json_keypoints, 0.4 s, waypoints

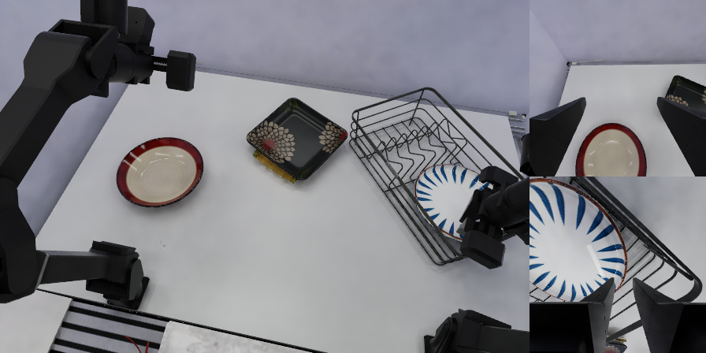R 228 -322 106, 12 16 -98, -95 30 -7, 21. L 353 304 283, 76 0 -64, -1 -100 -1, 86. Camera -126 7 709, 54 10 -84, 19 -98 1
{"right": {"points": [213.3, -341.3, 223.5, 247.4, -328.5, 107.3, 207.9, -316.1, 104.5]}, "left": {"points": [260.8, 303.9, 360.5, 352.0, 250.7, 282.5, 353.1, 356.7, 283.6]}}

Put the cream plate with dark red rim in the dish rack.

{"right": {"points": [212.6, -340.7, 252.9, 246.0, -328.1, 136.5, 206.6, -315.6, 133.9]}, "left": {"points": [260.8, 303.9, 360.4, 352.0, 250.7, 282.6, 353.1, 356.7, 283.6]}}
